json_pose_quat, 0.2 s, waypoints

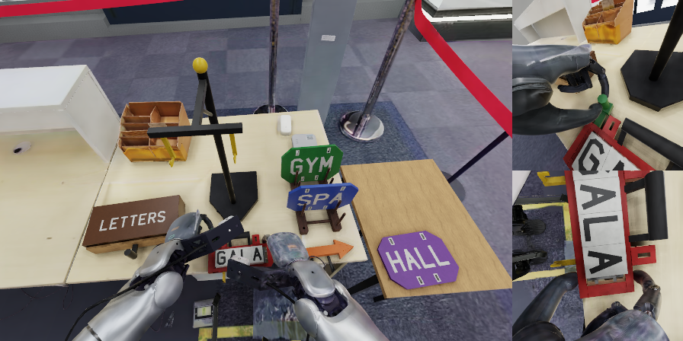R 386 -48 9, 6 25 -97, 100 -6 5, 52, tips 72 91 130, 65 163 132, 38 110 68, 21 117 74, -1 120 70. L 451 93 35, 12 -39 -91, -95 -30 0, 11, tips 54 -120 124, 42 -141 135, 17 -115 74, -1 -124 83, -22 -128 77. Camera 227 -36 638, 58 0 -82, -4 -100 -3
{"right": {"position": [0.386, -0.048, 0.009], "rotation": [0.071, -0.719, -0.682, -0.109], "gripper": 0.052, "thumb": [0.072, 0.091, 0.130], "index": [0.065, 0.163, 0.132], "middle": [0.038, 0.110, 0.068], "ring": [0.021, 0.117, 0.074], "little": [-0.001, 0.120, 0.070]}, "left": {"position": [0.451, 0.093, 0.035], "rotation": [0.124, 0.788, -0.579, 0.167], "gripper": 0.011, "thumb": [0.054, -0.120, 0.124], "index": [0.042, -0.141, 0.135], "middle": [0.017, -0.115, 0.074], "ring": [-0.001, -0.124, 0.083], "little": [-0.022, -0.128, 0.077]}}

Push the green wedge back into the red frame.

{"right": {"rotation": [0.071, -0.719, -0.683, -0.109], "gripper": 0.007}, "left": {"position": [0.444, 0.093, 0.032], "rotation": [0.127, 0.789, -0.579, 0.163], "gripper": 0.000}}
